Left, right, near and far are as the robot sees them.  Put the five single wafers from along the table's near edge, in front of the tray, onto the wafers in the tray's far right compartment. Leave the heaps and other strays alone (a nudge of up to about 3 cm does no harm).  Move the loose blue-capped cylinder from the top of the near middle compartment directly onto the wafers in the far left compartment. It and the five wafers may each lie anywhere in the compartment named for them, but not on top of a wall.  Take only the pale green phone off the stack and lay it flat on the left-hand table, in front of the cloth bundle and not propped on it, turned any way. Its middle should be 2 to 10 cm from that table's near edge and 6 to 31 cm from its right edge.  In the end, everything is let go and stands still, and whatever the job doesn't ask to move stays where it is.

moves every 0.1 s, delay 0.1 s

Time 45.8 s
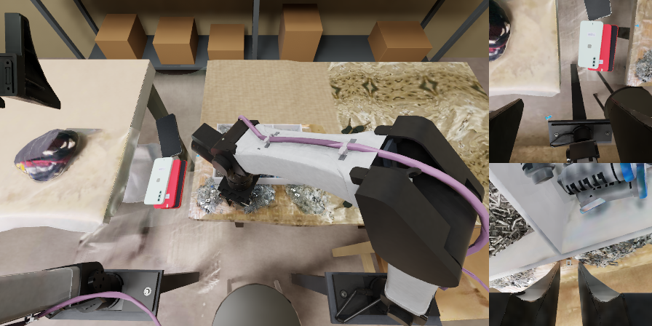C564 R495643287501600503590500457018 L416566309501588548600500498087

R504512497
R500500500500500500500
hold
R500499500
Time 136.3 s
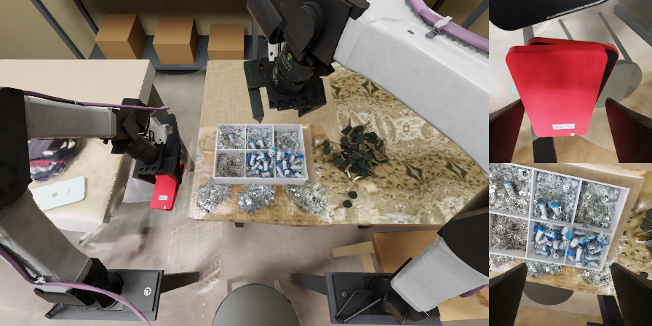C564 R519597325493591541598499519086 L442656310525597504597476495084

L499500498
L499500498
L499500498
L499500498
L499500498
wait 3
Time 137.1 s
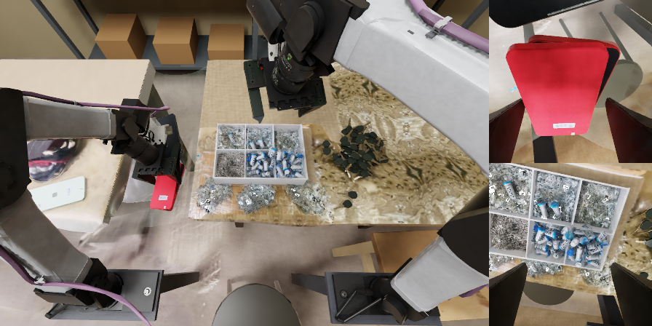C564 R519597325493591541598499519086 L441656309524597504597476494084

hold
hold
L498500500
L498500500
L498500500
L498500500
L497500500
L497500500
L497500500
L497500500
L497500500
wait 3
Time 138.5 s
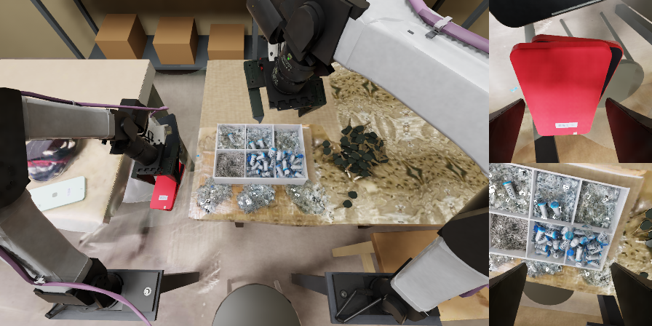C564 R519597325493591541598499519086 L441656309524597504597476494084

hold
hold
L498490500
L496481500
L495469503503500502500
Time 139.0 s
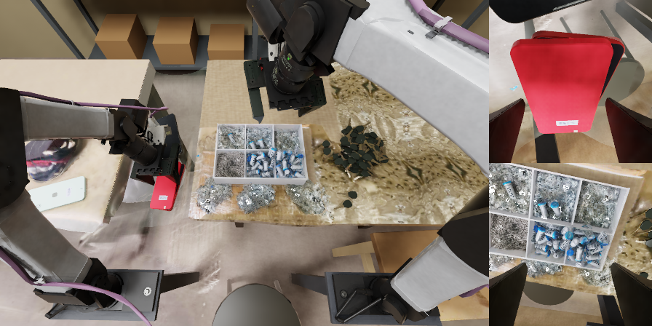C564 R519597325493591541598499519086 L440655308524597502597476494084

L495463509507500503500
L495450513512500506500
L494441515515499509500
L495440514516499511500
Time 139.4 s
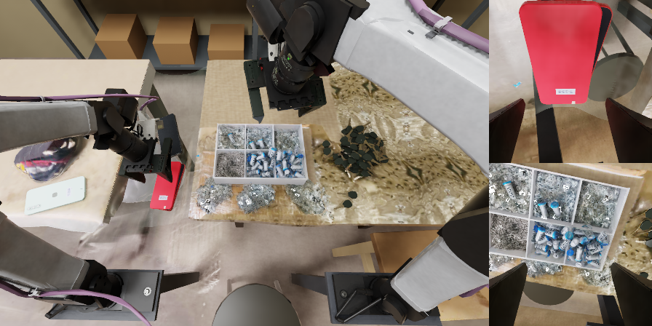C564 R519597325493591541598499519086 L438642306521598507598480494084

L496443515516498511500
L499458511512498509500
L500470509509497507500
L501484507505497504500
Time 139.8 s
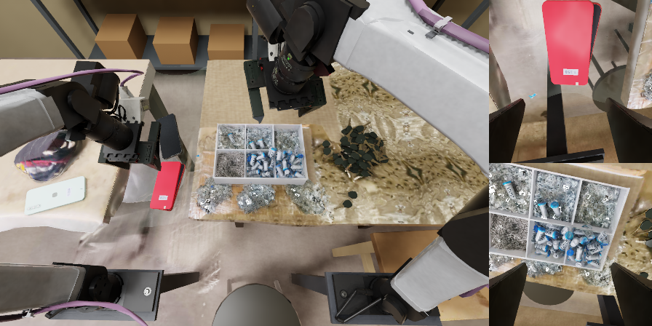C564 R519597325493591541598499519086 L436625308511597521599490492084

L502491507503498502500
L504494507
L504494507
L505494507
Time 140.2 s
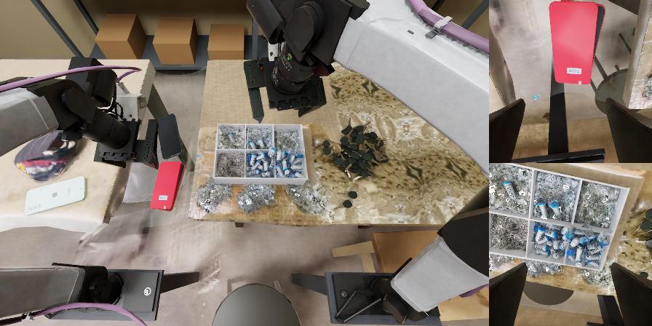C564 R519597325493591541598499519086 L435624308509597523599493492084

L505494507
L505494507
L505494507
L505494507
L504496505
L503499503
hold
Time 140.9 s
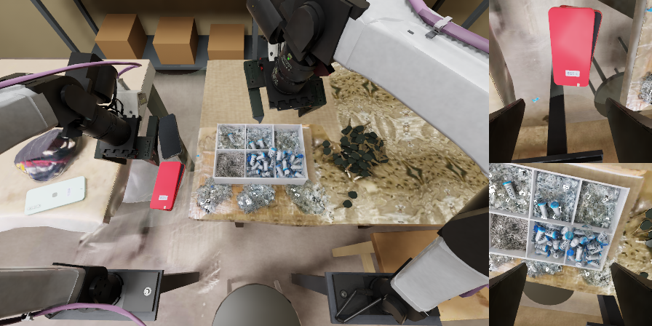C564 R519597325493591541598499519086 L436622310508597525600493493084

hold
hold
hold
hold
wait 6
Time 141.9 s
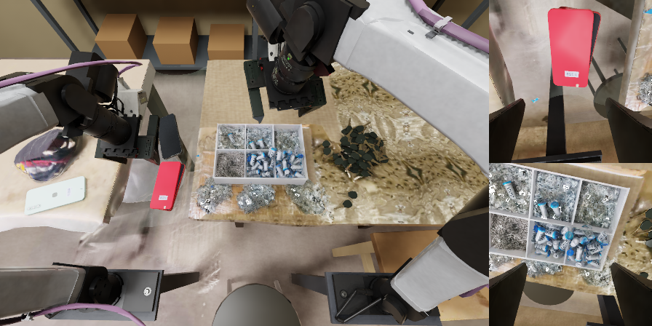C564 R519597325493591541598499519086 L436622310508596525600493493084

hold
hold
hold
hold
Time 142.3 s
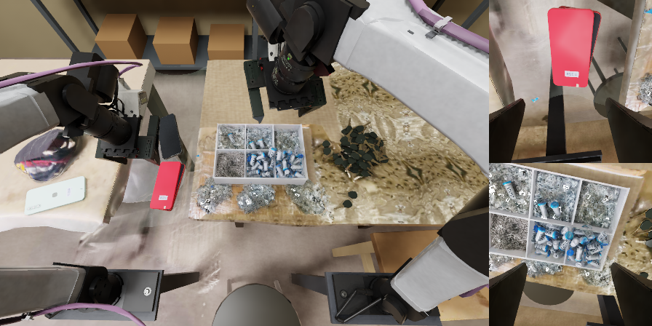C564 R519597325493591541598499519086 L436622310508597525600493493084

done
